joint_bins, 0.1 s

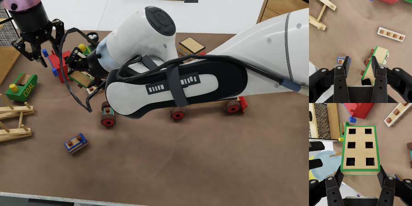R joints 9 30 48 -104 -5 167 60, 451 274 206, 18 72 -67, -6 -68 -73, 64. L joints 2 -13 -8 -121 -2 107 -56, 480 355 251, 0 0 -100, 80 -60 -1, 45. Camera -7 -2 703, 61 9 -79, 9 -100 -4

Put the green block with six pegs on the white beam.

120 126 135 125 138 127 131 70 128 128 128 128 128 128 128 132
